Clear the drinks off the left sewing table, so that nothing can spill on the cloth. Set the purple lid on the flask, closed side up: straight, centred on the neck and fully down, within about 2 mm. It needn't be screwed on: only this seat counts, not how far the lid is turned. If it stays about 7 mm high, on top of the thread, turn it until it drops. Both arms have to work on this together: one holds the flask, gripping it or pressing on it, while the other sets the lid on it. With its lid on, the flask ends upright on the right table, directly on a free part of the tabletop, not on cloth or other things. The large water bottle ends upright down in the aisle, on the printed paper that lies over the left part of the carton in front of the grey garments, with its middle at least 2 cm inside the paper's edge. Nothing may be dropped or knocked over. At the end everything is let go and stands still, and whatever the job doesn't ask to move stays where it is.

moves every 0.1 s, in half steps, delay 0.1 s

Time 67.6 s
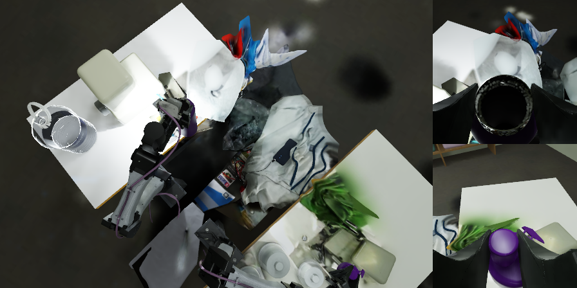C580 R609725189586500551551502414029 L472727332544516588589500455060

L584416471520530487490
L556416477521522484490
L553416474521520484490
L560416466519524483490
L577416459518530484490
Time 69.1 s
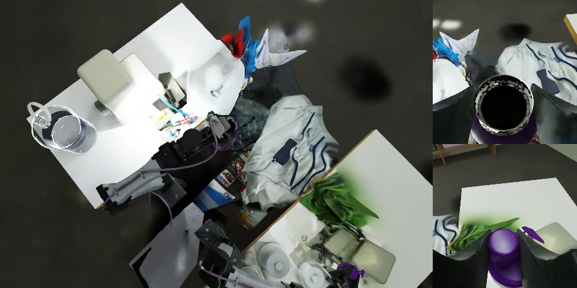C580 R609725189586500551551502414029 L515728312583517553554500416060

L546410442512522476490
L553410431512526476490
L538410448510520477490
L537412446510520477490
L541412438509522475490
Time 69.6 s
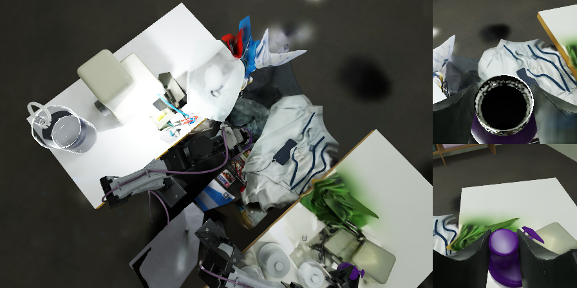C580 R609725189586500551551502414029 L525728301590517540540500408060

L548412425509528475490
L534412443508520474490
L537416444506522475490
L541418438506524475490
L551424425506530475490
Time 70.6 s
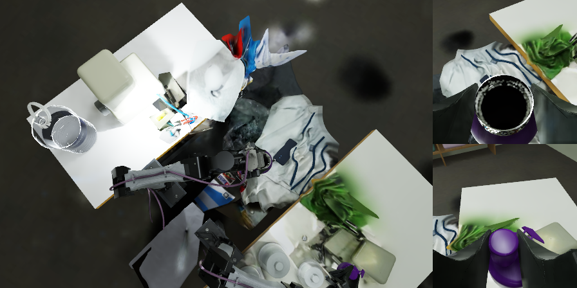C580 R609725189586500551551502414029 L544731279598517511511499401060

L541424435503530475490
L546420432502530473490
L554420423502534473490
L540418434503530475490
L540420434502530476490
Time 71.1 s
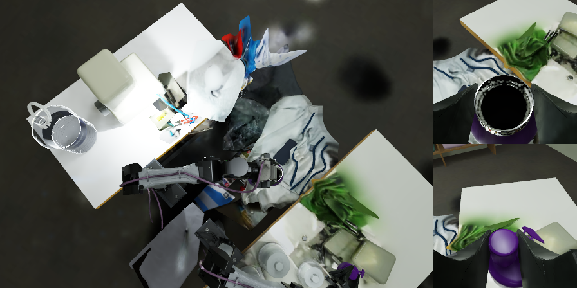C580 R609725189586500551551502414029 L554735267598517493494497400060

L545418430502532473490
L553418421501536472490
L540418434502530473490
L539422432500530474490
L544420429500532474490
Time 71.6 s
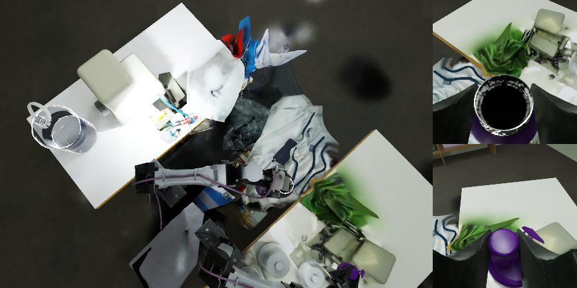C580 R609725189586500551551502414029 L564739255595517476476495403060

L555418420501536472490
L540418434501530472490
L538420431499532473490
L541420428499534473490
L551420418499538473490
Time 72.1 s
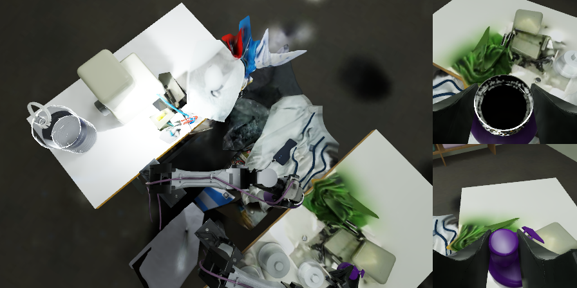C580 R609725189586500551551502414029 L574741246591516461462494408060

L536420432499532473490
L535422430498532474490
L539422427498534474490
L548422418498538474490
L530424431499532476490
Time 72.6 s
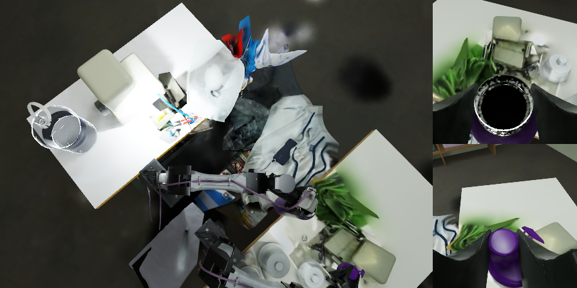C580 R609725189586500551551502414029 L585743234583514446446493416060

L528436431499532478490
L532442430499532478490
L538444428499534476490
L522442440500528477490
L511452451500524480490
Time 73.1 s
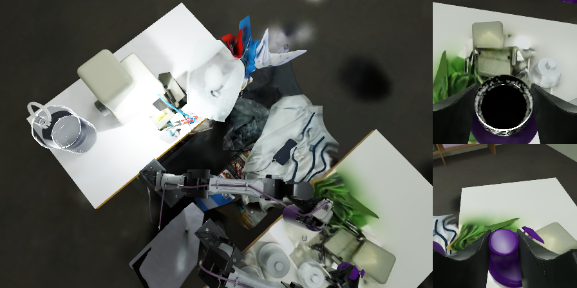C580 R609725189586500551551502414029 L594747223573513433433492426060

L505464461499520483490
L506472465499516483490
L506480468501514484490
L507486470500514487490
L507492470501512489490
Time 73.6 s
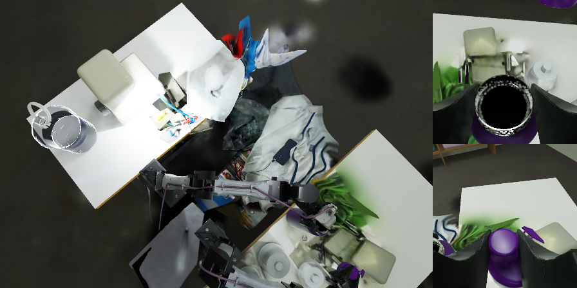C580 R609725189586500551551502414029 L596747219568511428428494431060

L506492475500510490490
L503498478501508492490
L504504479501508492490
L504510479501506494490
L504514482501506494490
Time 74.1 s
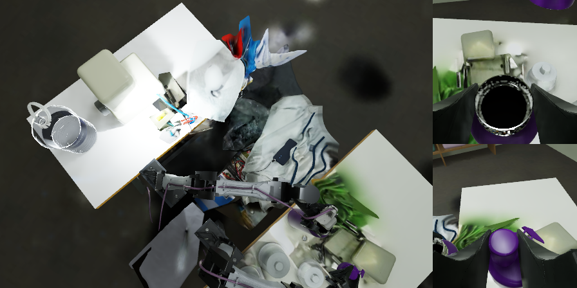C580 R609725189586500551551502414029 L597747218566510426426496433060

L502514483501506494490
L502514483502506496490
L502514486
L502514486
L502514486
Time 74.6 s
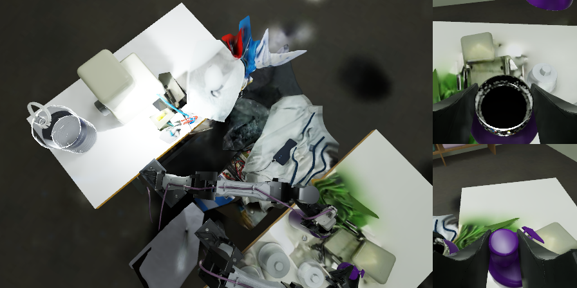C580 R609725189586500551551502414029 L597747217566508425425497434060

L502512486
L503512488
L503512490
L504512495
L504512495
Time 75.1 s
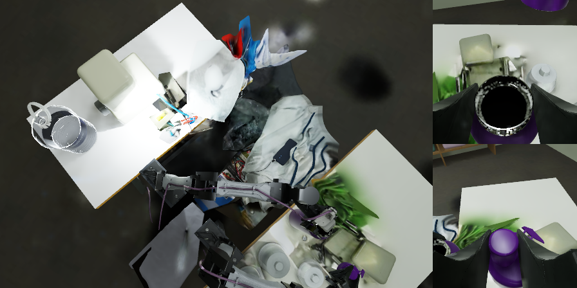C580 R609725189586500551551502414029 L597747216565508424424498435060

L503512498
L502512499
L502512499
L503512500
L503508500500500503528
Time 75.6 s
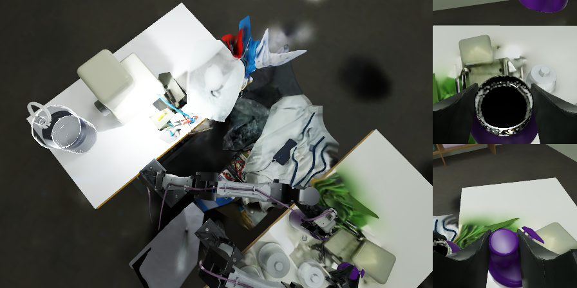C580 R609725189586500551551502414029 L597747215564507424424499435060

L501506502500498503528
L501496502500498503524
L496466505
L489444516498498494500
L484434525497498492500
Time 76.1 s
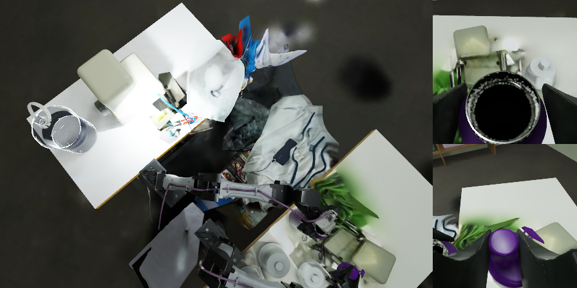C580 R609725189586500551551502414029 L598753214563512424423496436087

L465434547497498492500
L446432564497498492500
R496500511498494501490 L436422577490498487500
R491500522498488501490 L438410583487496480500
R484500548497476502490 L450420566475496474500
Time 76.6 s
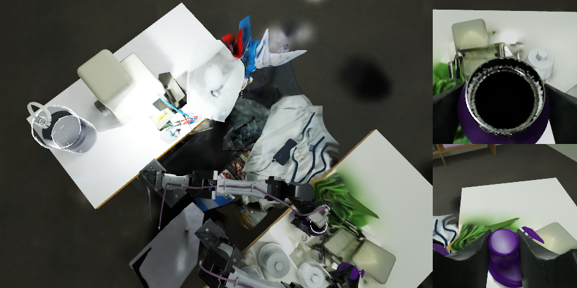C580 R609725189586501552552502414029 L592755220563511423423497436087

R475498570497464502490 L459434545465498471500
R470494589496454501490 L462454529457500477500
R464486598494448499490 L465470527455502484500
R473482574495460496490 L477476525465502497500
R472480572495460494490 L487500525469502509500
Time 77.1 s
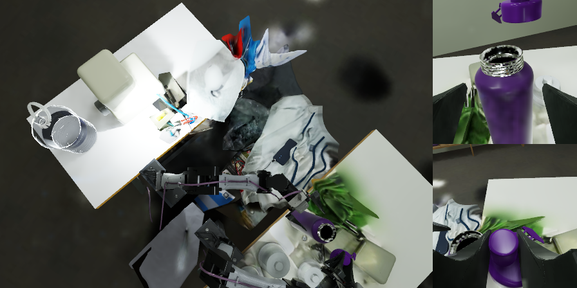C580 R604728201573505568568506427029 L587749225561478424424508436087

R470482576496458495490 L491498527474500505500
R474484568496464495490 L494484528477498503500
R475486562496466495490 L498480530482496506500
R477488555496468495490 L499474528486496505500
R479488554496468495490 L497472525490496503500
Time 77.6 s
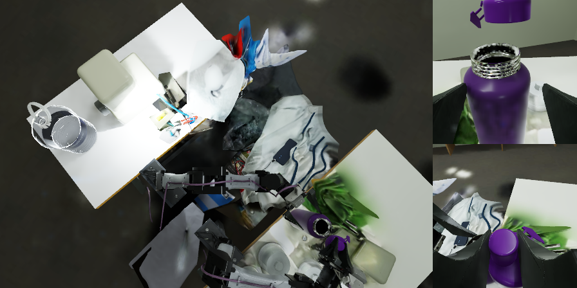C580 R600728213557506582582506442029 L586753225559471425422502438087

R483488543496474495490 L497470525491496502500
R486492534497480492490 L497470525493496500500
R488496527498484491490 L498470524493496500500
R488500524498486494490 L497470515496496498500
R488508524499486496490 L495472506
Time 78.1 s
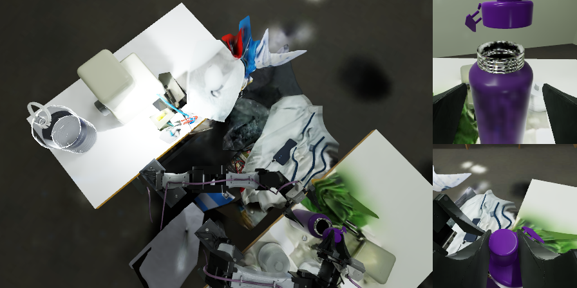C580 R598728218548507588588505452029 L586753228561470427423497437087

R490510523499488498490 L493472500
R492518519500490500490 L493472498
R494522515500492500490 L494476499
R494522512501492502490 L496486498
R494514512501492502490
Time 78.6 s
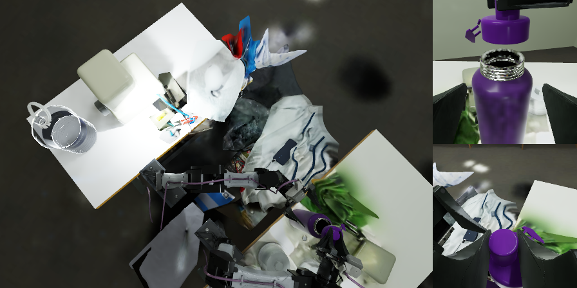C580 R598730220546506589589503454029 L586749228561468428423498436087

R493508513501492502490
R494508512501494502490
R494508512501494502490
R494508512500494503490
R495504509
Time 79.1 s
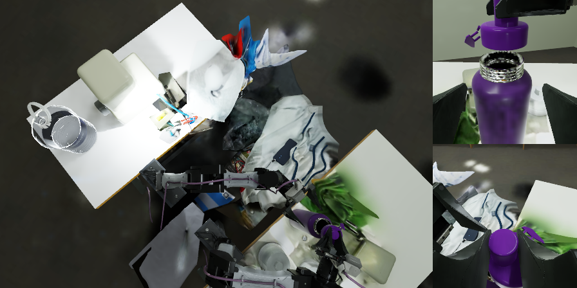C580 R597731220544506589589503455029 L586749228561468428423498436087

R496502505
R500496503
R498496501
R498496501
R500494500
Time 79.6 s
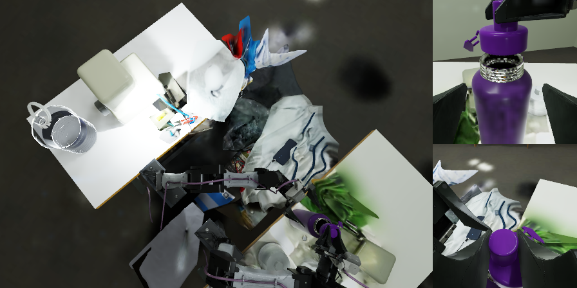C580 R597732221543507590590504457029 L586749228561468428423498436087

R500494500
R500494500
R502492499
R502494499
R502496499
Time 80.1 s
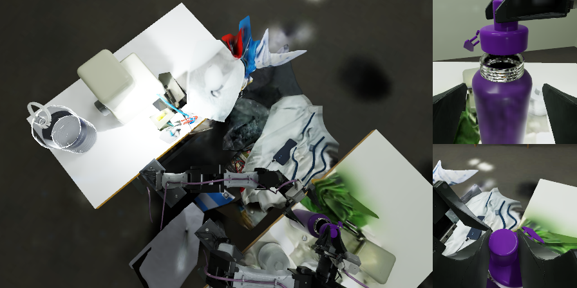C580 R597732221543507590590504457029 L586749228561468428423498436087

R500498500
hold
R498498504 L502520503496500498500
R498498507 L502536506495500496500
R496498508 L505548506494500499500
R495498509 L512572506492500509500
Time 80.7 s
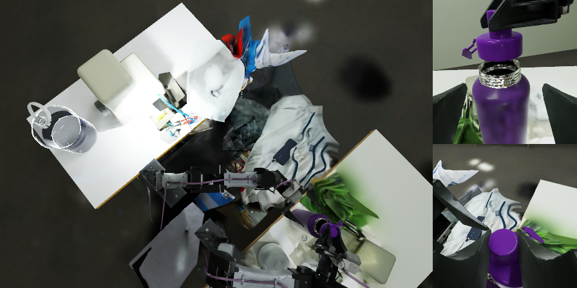C580 R596731222542507591591504458029 L584747228558463428423504436087

R492496509 L515580506491500512500
R492496509 L515574509491500512500
R492496506 L512564509493500510500
R492496506 L512558509493500510500
R490496507500506500490 L512558509492500509500
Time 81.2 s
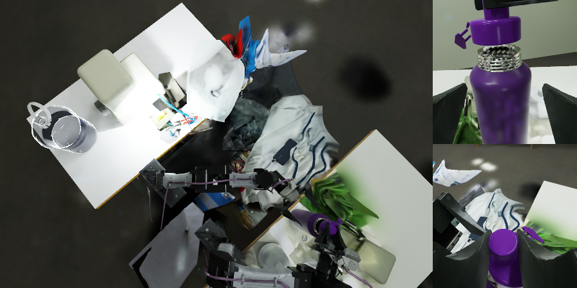C580 R596731224540507591591504460029 L584753229558461428423503436087

R489496509500506500490 L513554510495500509500
R487498510501506502490 L513550510496500511500
R491502505501506502490 L512540509496500511500
R493506500501506504490 L510536510496500508500
R495510496501508504490 L510536510496500508500
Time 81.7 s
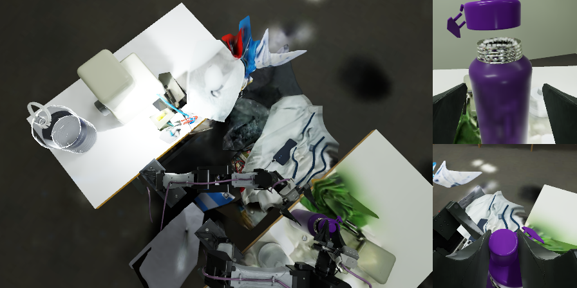C580 R595729226540506592592501460029 L585755229558460429423502436087

R496510498501508504490 L510536510496500508500
R494510499501506504490 L509530508496500508500
R496506498501506504490 L506512505
R496504498 L502496503
L501494502
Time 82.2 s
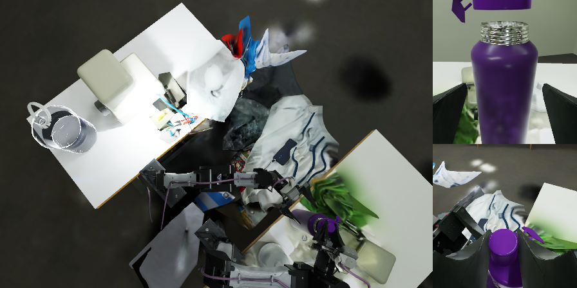C580 R594730226541506591591503459029 L586761230560462429423497436087

L503494500
L503494500
hold
hold
hold
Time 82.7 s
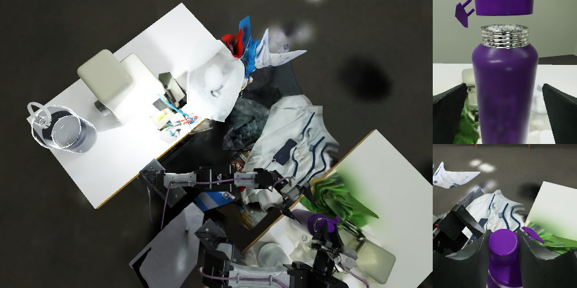C580 R594730226542507590590504457029 L586760230559461429423498436087

hold
R500504500 L503502498
R500508500 L504502495
R500512500 L507502490
R499512498 L509502483499500498500
R499508498 L512504476
L510506474496500498500
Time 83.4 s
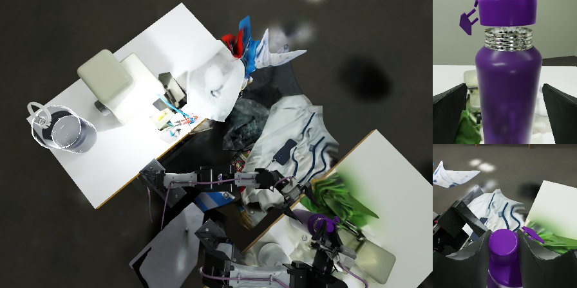C580 R594732226542507590590504457029 L587759230560460430424498436087

L508504471
L507502467
L506498468498502497500
L504498469
L504504472
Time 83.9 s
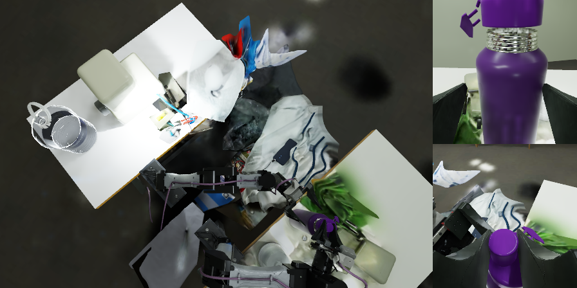C580 R594733226542507590590504457029 L590760228560458432424498435087

L503504475
L503504478
L500504480
L500504480
L498504481
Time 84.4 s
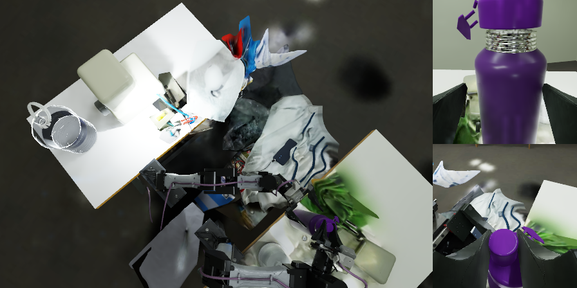C580 R594733226542507590590504457029 L590759227559457432424498435087

L498504481
L498504484
L498504491
L500504497
hold
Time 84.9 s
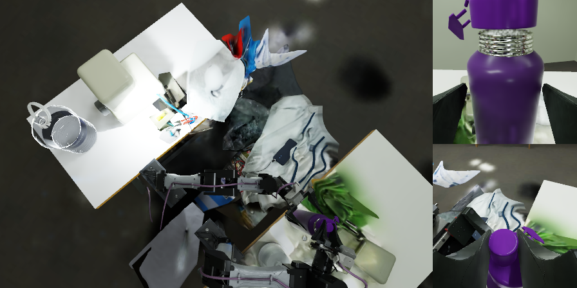C580 R594733226542507590590504457029 L590760224559457431424498436087

hold
hold
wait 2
L500502500500502500495
L500500500500502500495
L498500501500500500492
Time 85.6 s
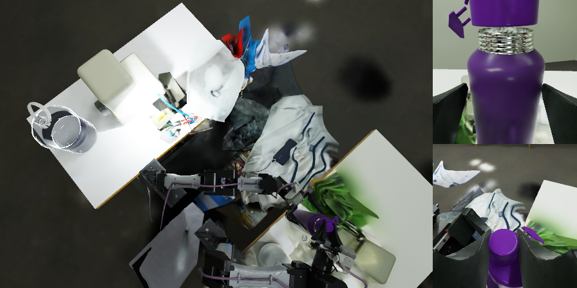C580 R594733226542507590590504457029 L591760224559458431424498435084

L498498501499500498492
L498498501499500498493
L498498501500500500495
L498498501500500500495
L498498501500500500506
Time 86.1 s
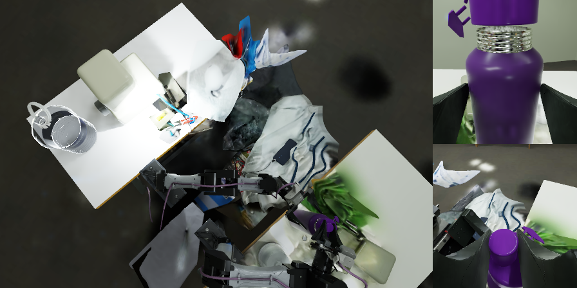C580 R594733226542507590590504457029 L590760224559458431424498436082

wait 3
R502502499
R505504496
R505512496
R504520499
R503520498
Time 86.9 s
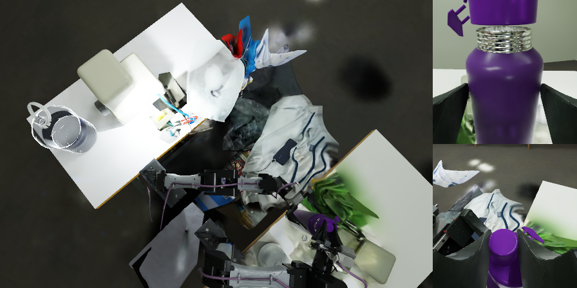C580 R594733226542506590590503457029 L590760224559458431424498436082

R502520499
R502522499
R502528499
R503534498500500507490
R504538499502500509490
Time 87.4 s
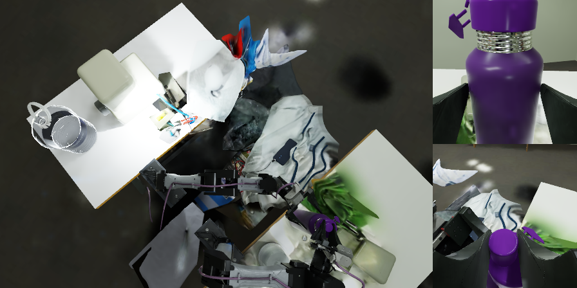C580 R594734226542506590591500457029 L591760224559457432424498435082

R504530499502500509490
R504520499503500508490
R504514499502500506490
R503512500502500509490
R503510500502500509490
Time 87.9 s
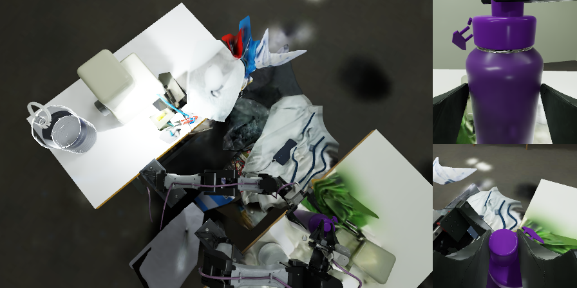C580 R594738226543506590590500457029 L590760224559457432424498435082

R504508499502500506490
R504508499502500506490
R503508500500500507490
R503508500502500506490
R503504500
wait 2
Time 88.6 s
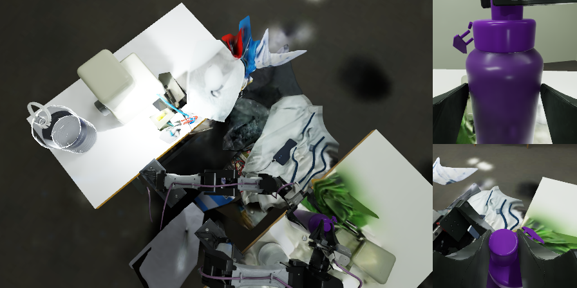C580 R594739226543506590590503457029 L590760224559457432424498435082

hold
hold
hold
hold
hold
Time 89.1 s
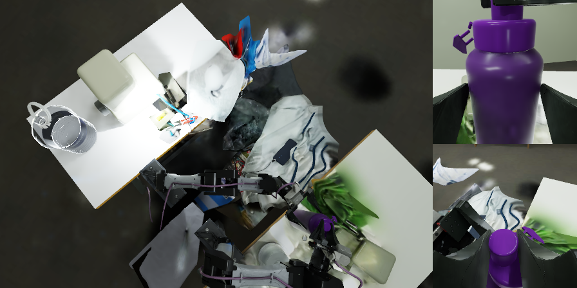C580 R594738226542506590590503457029 L590760224559457432424498435082

R502502499498500501524
R502500499498500501524
R503498500500500500521
R500488500
R500488500
R500488500
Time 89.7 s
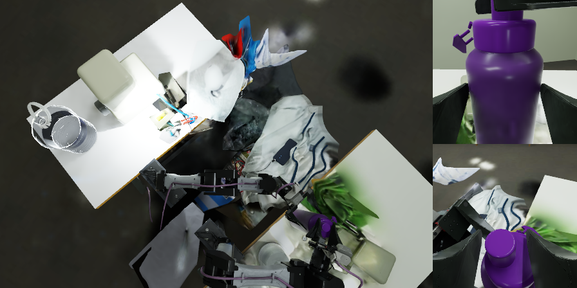C580 R595740226542507590590505457051 L590760224559458431423499436082

R498488501
R498488501
R500488500
R499488498
R499490498
R498490501
R498492501
R498492501
R499494498
R499496498
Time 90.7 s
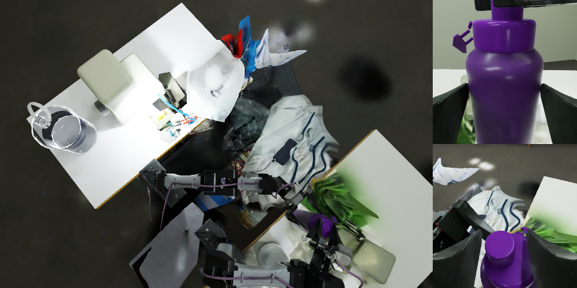C580 R595739226542506590590504457051 L590760224559458431423499436082

hold
hold
hold
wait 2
R500500500500500500514 L500498500499500498514
R500500500500500500514 L502498499499500498505
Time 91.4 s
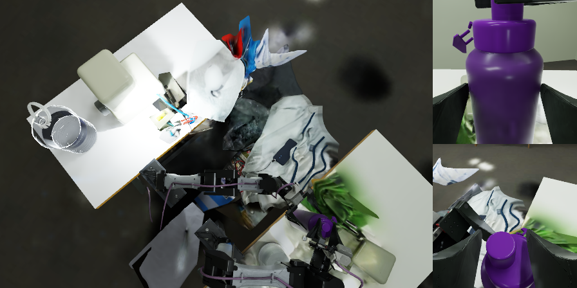C580 R595738226542506590590503457054 L590760224559458431423498436082

R500500500500500500508 L501498502
L501498502
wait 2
L495496509503496500500
L486494518504494502500
R500496500 L468488537508486507500
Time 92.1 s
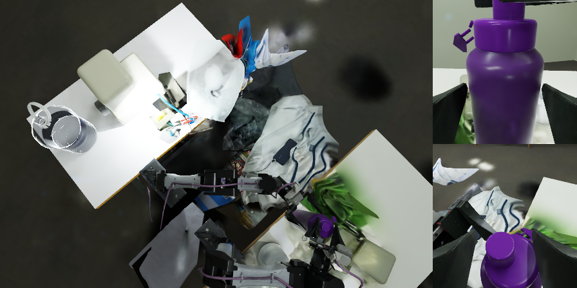C580 R595738226542506590590503457065 L589762224560459431424496436086

R499492498 L456472557513480507500
R499492498 L464464558513480500500
R496480495 L467454566516474498500
R495470491 L467468568518468507500
R497472492 L476478554515474503500
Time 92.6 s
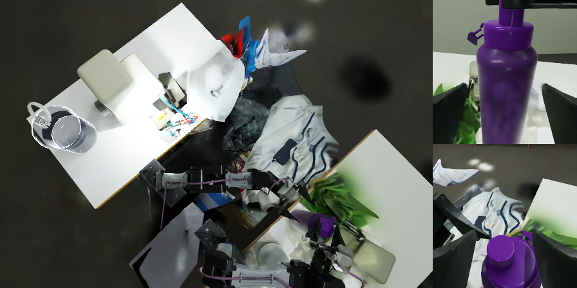C580 R595736225543506590590503457065 L582758233570469436431492428086

R496462488 L480458559515468496500
R492454483 L483462563515462503500
R491442479 L479462571516456508500
R492442476 L477444578518452504500
R494460482 L481452567516458501500
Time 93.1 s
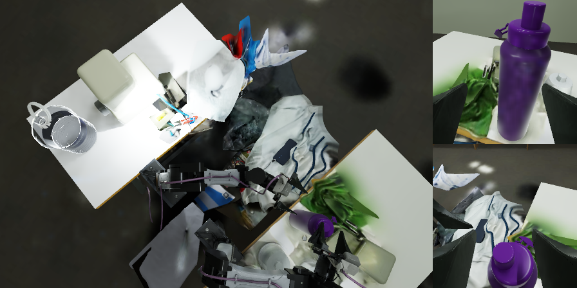C580 R593725222544506590590504456065 L577752242585481450448493415086

R499476486 L487466555513466497500
R504498492 L496492538510478500500
R508510494 L500512526507486502500
R509518495 L501514517506492501500
R511520494500498507500 L497510512506496501500
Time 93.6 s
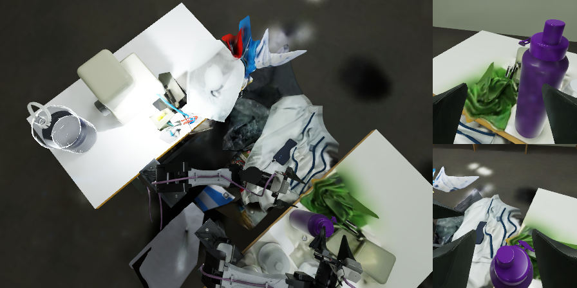C580 R591718221543505590590501457065 L575745249592483464463497407086

R511520494500498507500 L497508510
R511518494 L496508508
R509514495 L498506507
R503508498 L496502505
hold
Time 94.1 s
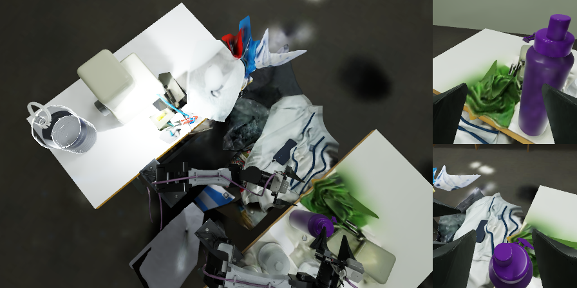C580 R592720220542506590590503457065 L575746250592484465464498407086

hold
hold
hold
hold
L492498516498496501500
L486494534500490503500
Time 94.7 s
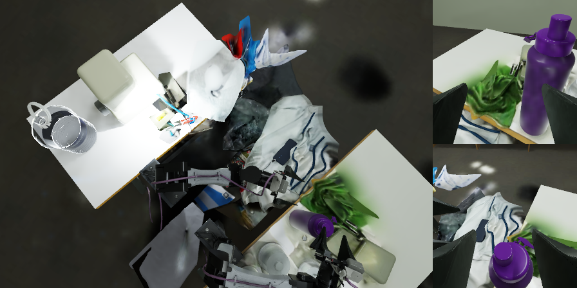C580 R592720220542506591591503458065 L574746251592484465465499407086

L473486556501482504500
L467478568500478503500
L463474576501474502500
L477484555501480502500
L474488555501480502500
